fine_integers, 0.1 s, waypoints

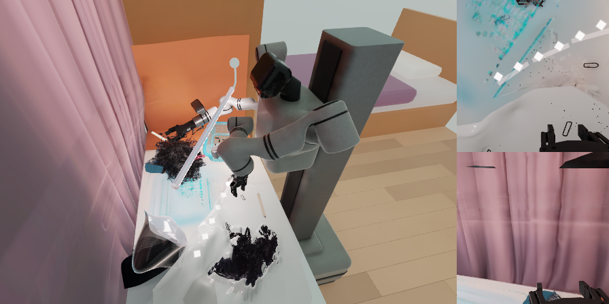R 429 -322 137, 93 25 -27, 26 -97 -1, 62. L 154 6 46, -1 12 -99, -83 -56 -6, 43. Camera 330 615 840, -15 -73 -67, -98 20 0
42878,-32151,13742,-23604,-3066,-17858,6200,15396,561,4603,-26856,14259,976,4288

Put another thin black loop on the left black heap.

42878,-32151,13742,-23604,-3066,-17858,6200,15394,-1573,4319,-27060,14513,780,4270
